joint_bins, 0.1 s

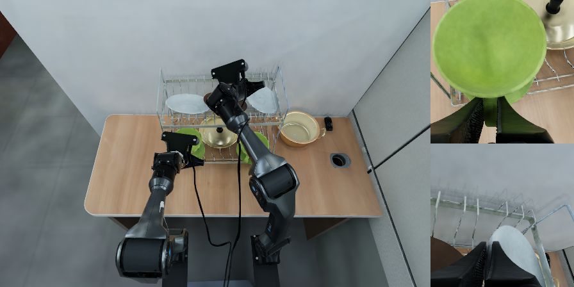R joints 26 101 -98 -49 64 33, 461 -72 293, 73 -38 -57, -9 -88 47, 7. L joints -3 67 -37 -5 34 10, 278 135 125, 53 -8 -85, -14 -99 1, 15. Camera -141 29 936, 51 -1 -86, 1 -100 1

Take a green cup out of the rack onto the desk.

128 128 127 128 128 127 0 132 122 129 126 135 138 0
